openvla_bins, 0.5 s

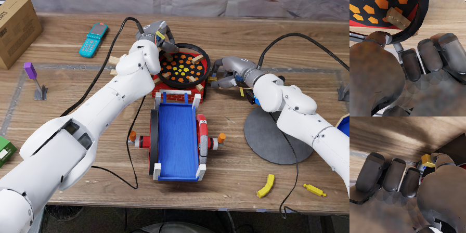R 118 -114 1074, -49 36 80, -28 80 -53, 12, tips -48 -150 235, -46 -170 235, -21 -141 139, -5 -146 136, 10 -155 126. L 1 -223 1080, 42 28 86, -47 -75 47, 7, tips -40 155 222, -42 170 222, -19 147 133, 3 148 132, 18 156 121. Camera 848, 1 -56 -83

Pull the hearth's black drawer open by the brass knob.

184 136 124 128 128 128 0 128 128 128 128 128 128 128 128 128 128 128 128 128 128 128 128 128 128 128 128 128 0 128 128 128 128 128 128 128 128 128 128 128 128 128 128 128
